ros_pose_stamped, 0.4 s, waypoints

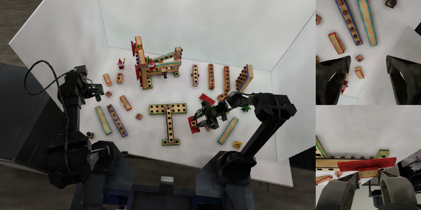R 223 -140 106, -22 66 -72, -96 -26 5, 32. L 225 361 258, 16 5 -99, -30 95 0, 55. Camera -197 31 996, 50 3 -87, 7 -100 1
right_pose: {position: {x: 0.2232, y: -0.1398, z: 0.1058}, orientation: {x: -0.732, y: 0.571, z: 0.310, w: 0.206}}
right_gripper: {position: 0.0317}
left_pose: {position: {x: 0.2248, y: 0.3611, z: 0.2577}, orientation: {x: -0.150, y: 0.985, z: 0.015, w: 0.083}}
left_gripper: {position: 0.0554}

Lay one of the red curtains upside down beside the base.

right_pose: {position: {x: 0.2297, y: -0.1302, z: 0.0667}, orientation: {x: -0.725, y: 0.571, z: 0.309, w: 0.231}}
right_gripper: {position: 0.0000}
left_pose: {position: {x: 0.2238, y: 0.3632, z: 0.2520}, orientation: {x: -0.151, y: 0.986, z: 0.014, w: 0.072}}
